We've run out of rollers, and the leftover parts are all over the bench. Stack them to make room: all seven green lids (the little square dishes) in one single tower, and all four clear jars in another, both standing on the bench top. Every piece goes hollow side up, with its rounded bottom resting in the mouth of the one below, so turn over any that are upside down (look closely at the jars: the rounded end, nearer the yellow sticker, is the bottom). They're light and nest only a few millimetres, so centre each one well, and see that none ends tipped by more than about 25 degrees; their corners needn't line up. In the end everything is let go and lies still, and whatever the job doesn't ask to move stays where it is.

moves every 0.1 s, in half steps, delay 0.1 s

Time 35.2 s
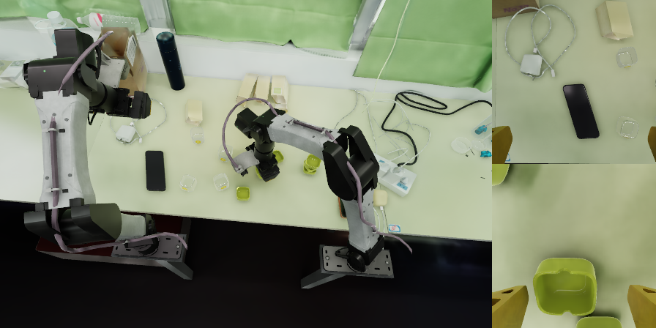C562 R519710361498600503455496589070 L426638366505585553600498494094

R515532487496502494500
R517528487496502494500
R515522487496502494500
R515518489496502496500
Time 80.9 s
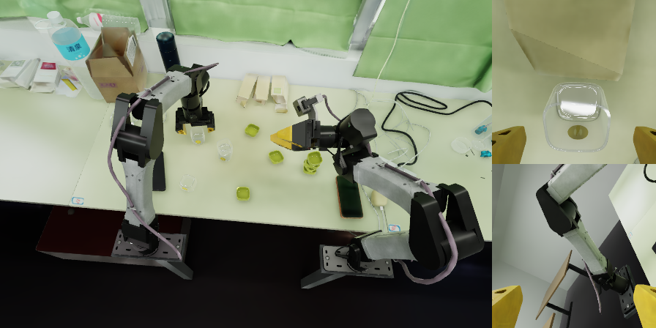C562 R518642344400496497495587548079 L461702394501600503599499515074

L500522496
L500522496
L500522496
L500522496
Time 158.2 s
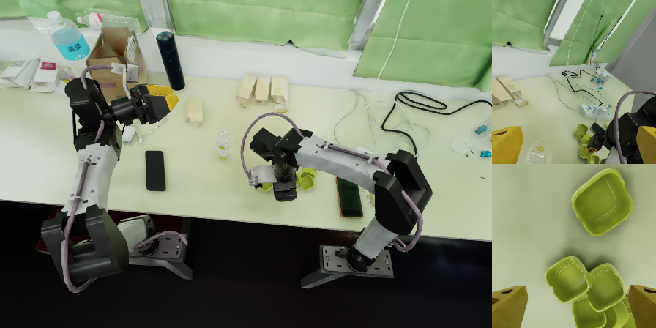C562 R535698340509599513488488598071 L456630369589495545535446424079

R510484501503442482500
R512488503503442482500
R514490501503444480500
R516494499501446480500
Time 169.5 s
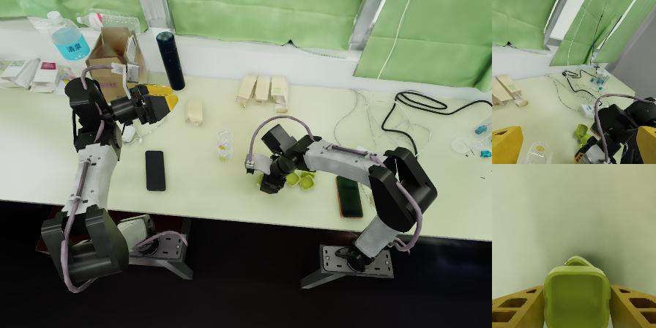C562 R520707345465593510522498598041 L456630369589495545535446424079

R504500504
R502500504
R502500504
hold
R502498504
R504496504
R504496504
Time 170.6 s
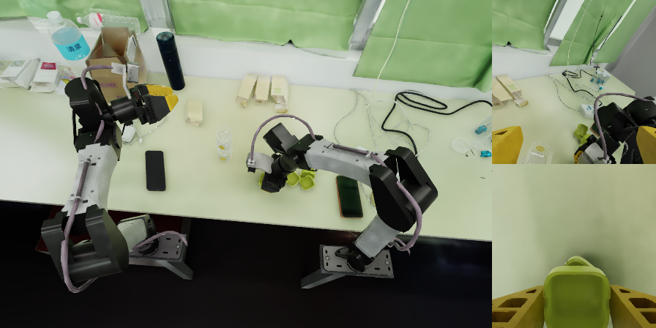C562 R521707346465593510522498597041 L456630369589495545535446424079

hold
R498492500
R498484500
R498482504
R498482508
R497486510504498504490
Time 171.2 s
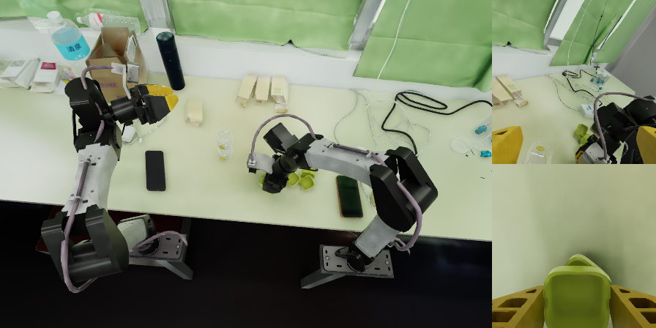C562 R522707345467594508522499598041 L456630369589495545535446424079

R493490510504498504490
R490494509504498504490
R490498509504500504490
R490498509504500504490
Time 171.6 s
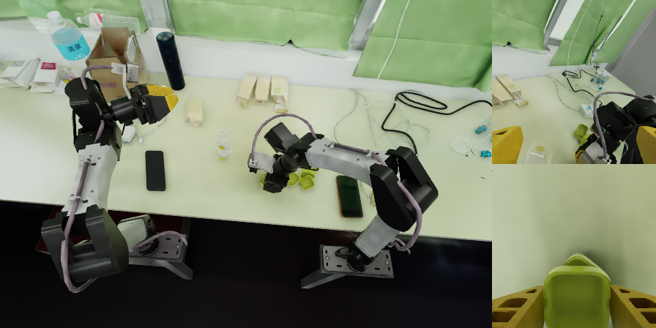C562 R523707346467594508522499598041 L456630369589495545535446424079

R492498506
R492498504
R492498504
R494498504
R494498504
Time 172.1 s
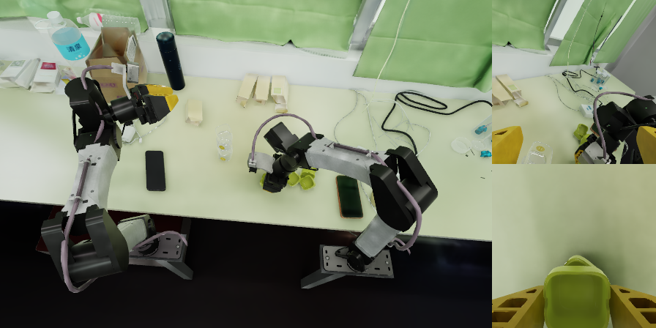C562 R522707346467594509522498598041 L456630369589495545535446424079

R496498502
R496498500
hold
hold
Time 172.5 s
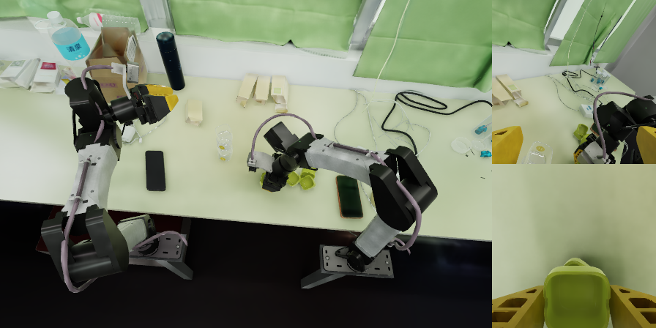C562 R522707347466594510522497598041 L456630369589495545535446424079

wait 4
R500488498
R500478498
R504466494
R506454492
R502454498504500506490
R494456506508500508490
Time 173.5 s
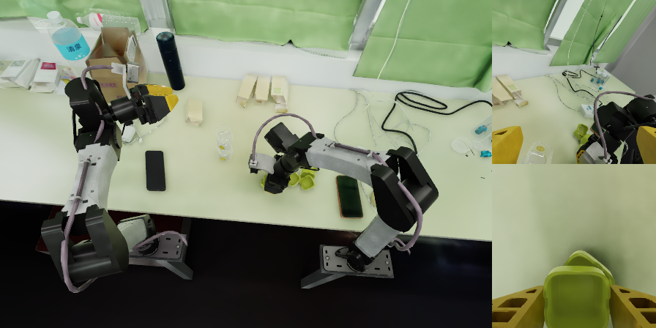C562 R524707345469595507522500598041 L456630369589495545535446424079

R492462508506500508490
R492468508506500508490
R492468508506500508490
R492468506506500508490
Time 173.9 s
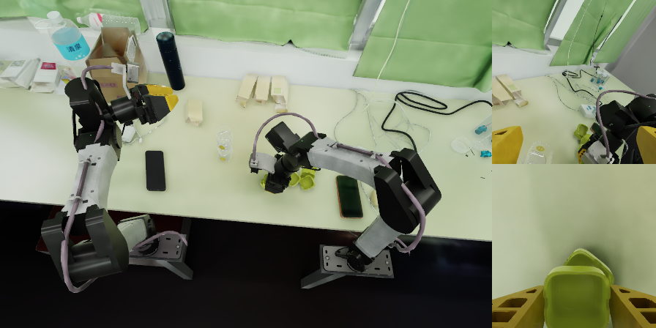C562 R524705345468595508522499598041 L456630369589495545535446424079

R492470506504500506490
R494480504
R496492502
hold
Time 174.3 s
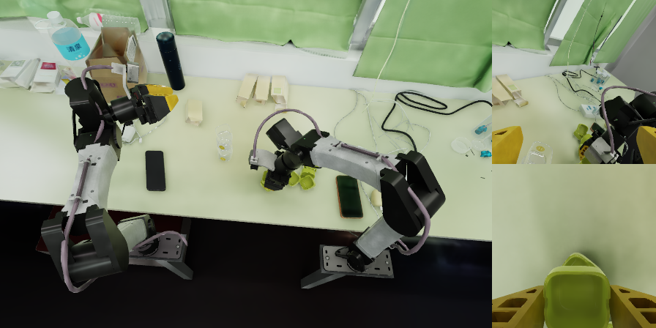C562 R523702346466593510522497598041 L456630369589495545535446424079

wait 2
R502502502
R504504504
R504512504
R504518504
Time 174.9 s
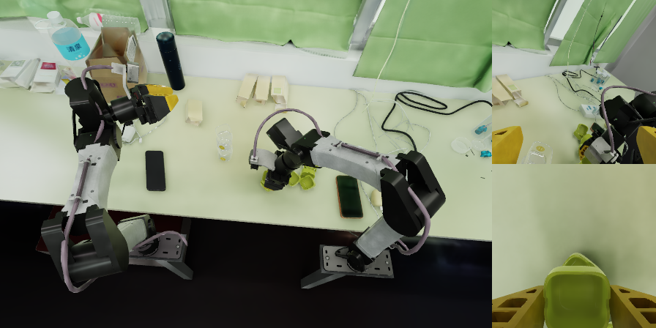C562 R523702346465593510522498597041 L456630369589495545535446424079

R502524502
R504528498
R508536494
R509542489496498496490
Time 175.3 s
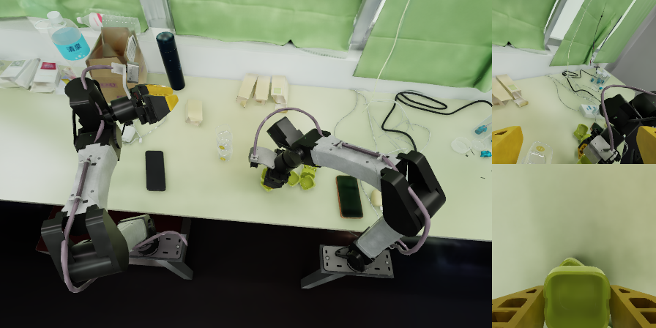C562 R522701348463592512523496597041 L456630369589495545535446424079

R513544487494498494490
R515542485494498492490
R513538487494498492490
R513536485494498492490
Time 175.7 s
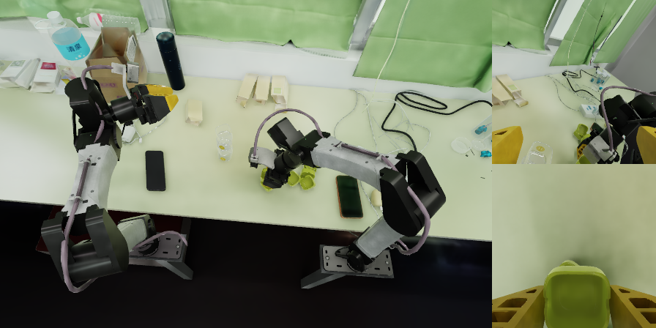C562 R522702348463592513523496597041 L456630369589495545535446424079

R513536487494498492490
R513536487494498492490
R509532489494498494490
R506522494496500496490
R504512498
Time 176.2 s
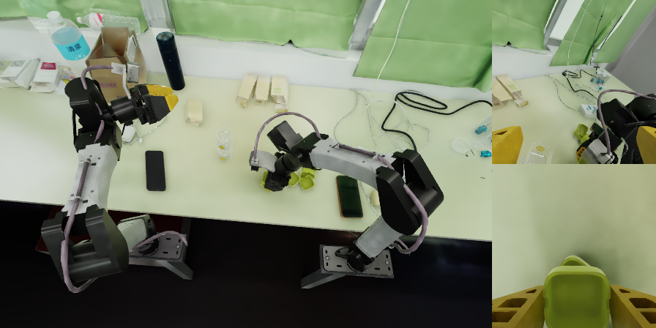C562 R523705346465593510522497598041 L456630369589495545535446424079

hold
hold
hold
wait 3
R500500500500500500535
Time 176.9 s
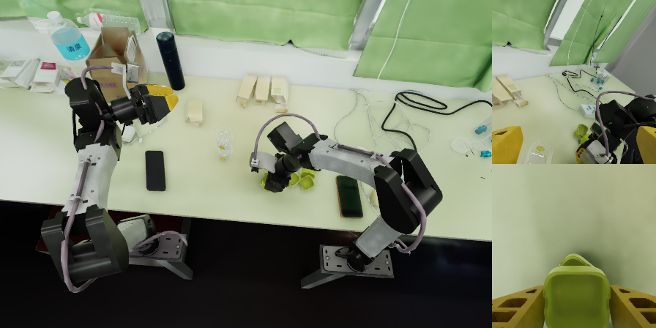C562 R523706346465593510522498598041 L456630369589495545535446424079

R500500500500500500535
R500500500500500500520
hold
hold
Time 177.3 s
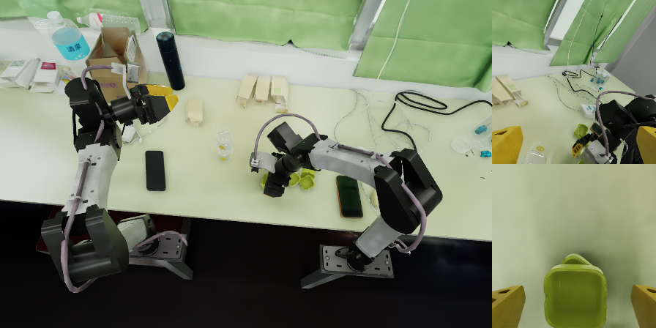C562 R523706346465593510522498598075 L456630369589495545535446424079

hold
R500482500
R500464500
R498438502
R489410513506500506500
R489406523514486501500
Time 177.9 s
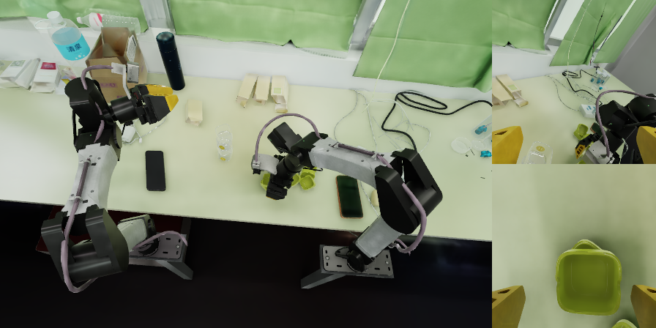C562 R526705344469595505522502598075 L456630369589495545535446424079

R497414520516474495500
R507436520519462489500
R517454521521456485500
R525470521521452481500
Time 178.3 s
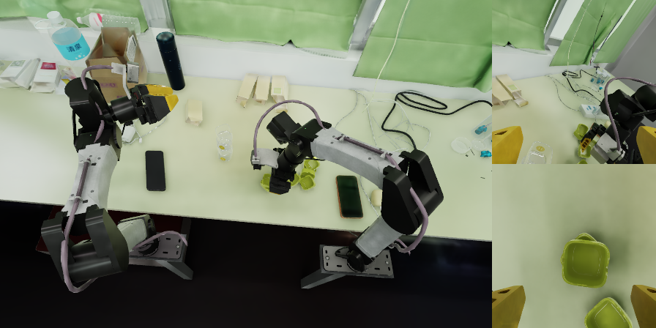C562 R527696344474596503510500599075 L456630369589495545535446424079

R529480521519450479500
R529488522519450477494
R529490522517448475494
R529492521517448475492
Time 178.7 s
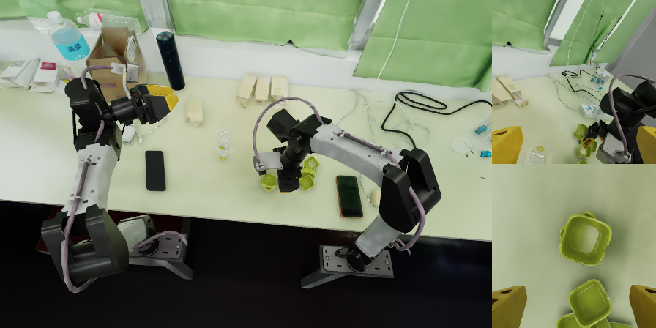C562 R533696345484599502486495599071 L456630369589495545535446424079

R529492522517448475495
R529494521517448473500
R527496521517448473500
R517492519515462481500
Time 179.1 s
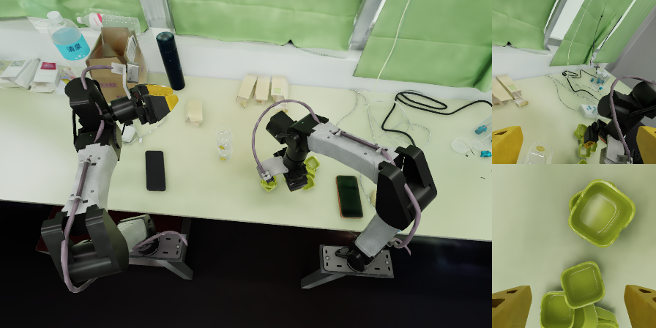C562 R538697347496600504462495592065 L456630369589495545535446424079

R515494515513464481500
R513498509509466482500
R512502505509466482500
R510500503507474484500
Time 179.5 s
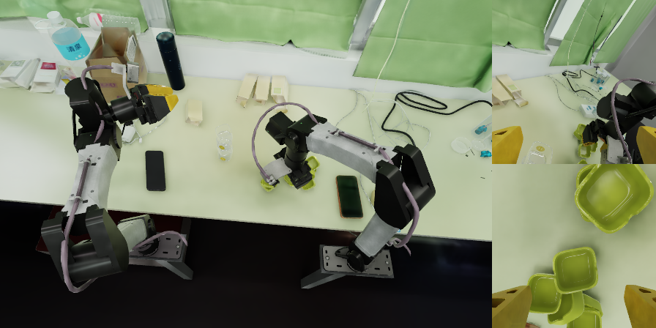C562 R541698350503600508447494585065 L456630369589495545535446424079

R510504499505478486500
R508510500503480486500
R508516498503478486500
R506512498503482488500
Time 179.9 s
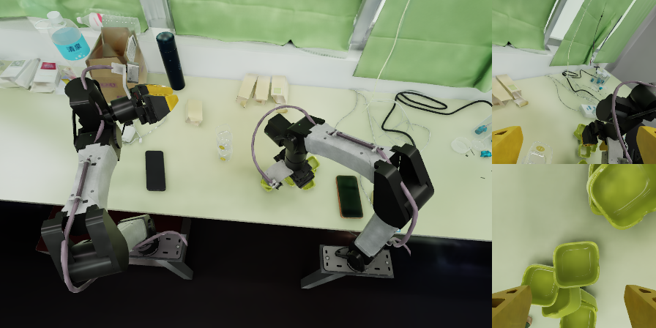C562 R543699351508599510439496579065 L456630369589495545535446424079

R504506496504486492500
R500500498504492494500
R498498498502494494500
R498496498502494496500
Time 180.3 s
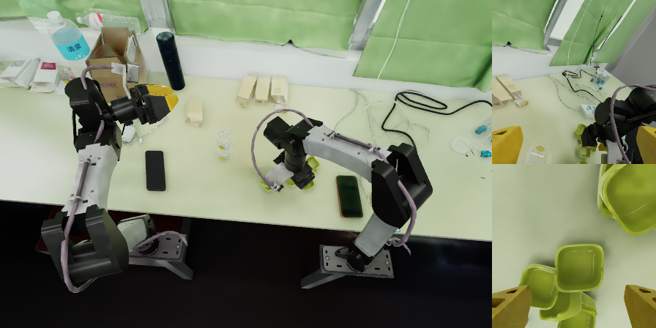C562 R543700350509599511436498577065 L456630369589495545535446424079

R498496498502494496500
R496494500504496498500
R498496500
R498496502
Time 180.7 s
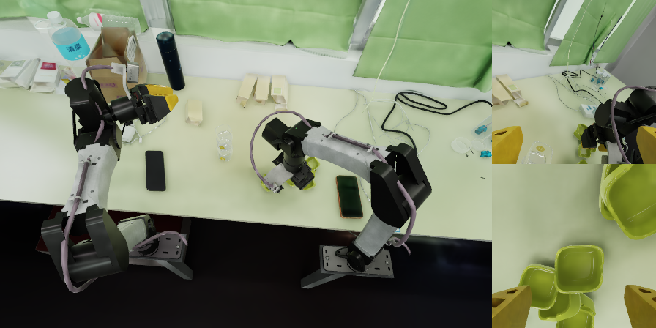C562 R543700350511599512434498575065 L456630369589495545535446424079

R500496502
R500496502
R498496500
R498496500
R498496500
R502514506494504504500
R505528510490506507500
R506536508486506507500
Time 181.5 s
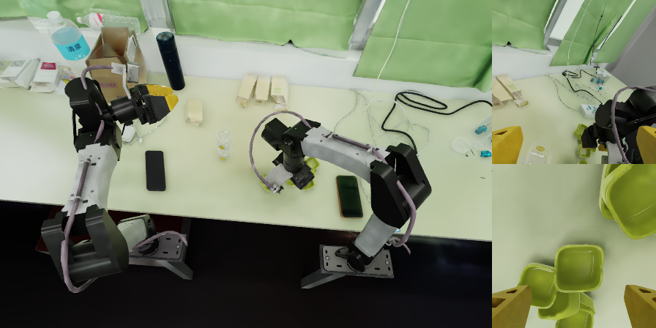C562 R543700351511599512434498575065 L456630369589495545535446424079

R510542503484506505500
R508542500486506505500
R508540496486506505500
R510538493486504503500
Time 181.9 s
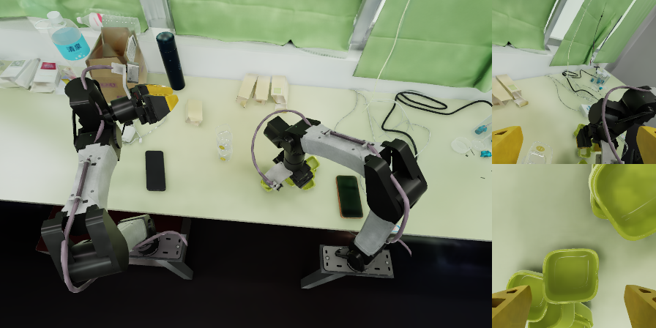C562 R543704353508599509436498577065 L456630369589495545535446424079

R510534493488504503500
R510534493490504503500
R510534491490504501500
R510534491490502501500
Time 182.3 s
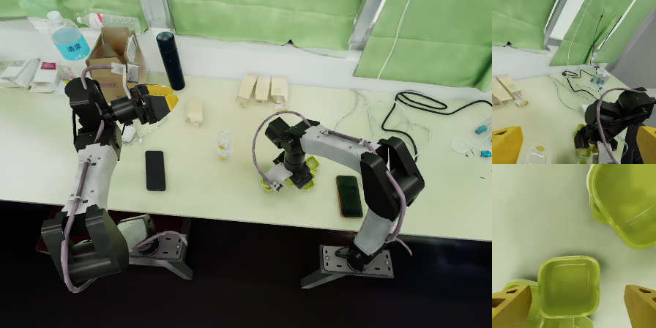C562 R543707353507599507437499578065 L456630369589495545535446424079

R510528491490502501500
R510522491492502500500
R510518491492502500500
R510518491492502500500
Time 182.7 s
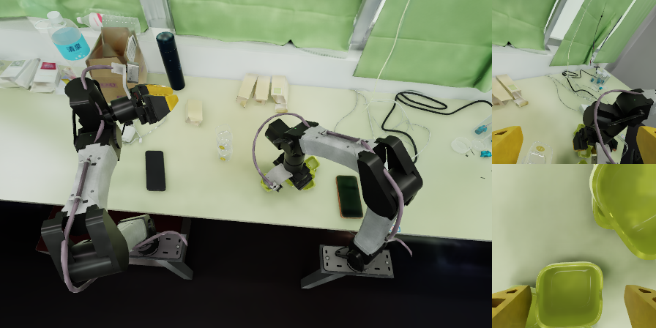C562 R543709353507600506437500578065 L456630369589495545535446424079

R510516493492502500500
R510516493492504500500
R508514494494502500500
R502510494
R500504498
